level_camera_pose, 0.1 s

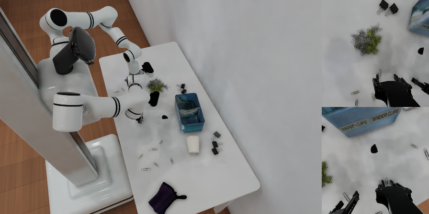R -118 1076 677, 0 100 0, -13 0 -99, 28. L -137 1059 823, 2 100 -5, 38 -5 -92, 62. Camera 1088, 0 82 58, 100 0 0
R470769419500600500487500401028 L466765456502600495538495408062

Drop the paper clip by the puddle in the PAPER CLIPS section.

R470769419500600500487500401027 L466767456502600495537494407062
